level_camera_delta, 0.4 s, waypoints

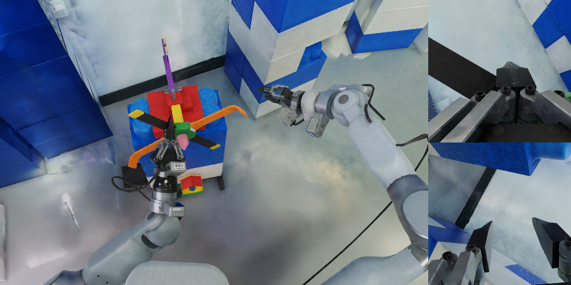R 174 1019 604, -66 57 49, -61 -79 9, 43. L -96 890 448, 7 -50 86, 88 43 18, 0. Camera 1570, 2 92 40, 100 -2 0

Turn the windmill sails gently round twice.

R500500500500500500501 L453540490500499500500
